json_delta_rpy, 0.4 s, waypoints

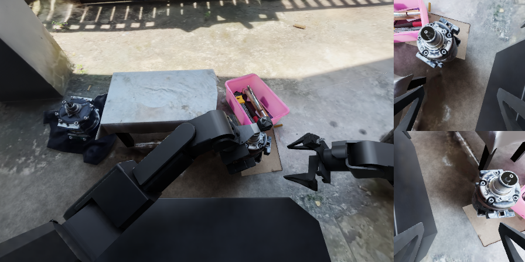R 398 -253 287, 23 64 -74, 94 -35 -2, 99. L 424 -95 323, 13 -46 -88, -97 -25 -1, 99. Base. Camera 220 24 783, 50 0 -87, 0 -100 0

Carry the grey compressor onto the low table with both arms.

{"right": {"position": {"x": 0.0, "y": 0.0, "z": -0.1}, "rotation": {"roll": -0.1, "pitch": -0.1, "yaw": -0.1}}, "left": {"position": {"x": 0.2, "y": 0.2, "z": 0.0}}, "base": {"forward": 15.3, "left": -12.0, "turn_left": 0.5}}
